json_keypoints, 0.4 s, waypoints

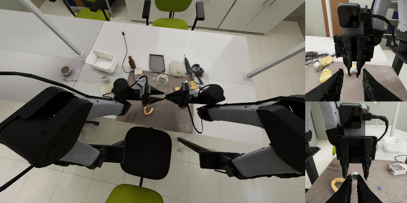R 299 -10 126, 0 100 -1, 100 0 -3, 10. L 301 17 129, -1 -100 -1, -100 1 2, 30. Camera 157 47 528, 28 3 -96, 5 -100 -2
{"right": {"points": [299.7, -129.5, 126.7, 284.3, -9.6, 126.4, 314.5, -9.5, 125.7]}, "left": {"points": [302.0, 136.6, 130.1, 276.0, 16.9, 129.5, 325.9, 16.4, 128.5]}}

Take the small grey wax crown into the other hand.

{"right": {"points": [299.8, -129.4, 127.3, 285.5, -9.5, 126.4, 313.1, -9.4, 125.8]}, "left": {"points": [301.7, 136.7, 130.3, 280.5, 16.8, 130.0, 321.2, 16.5, 129.4]}}
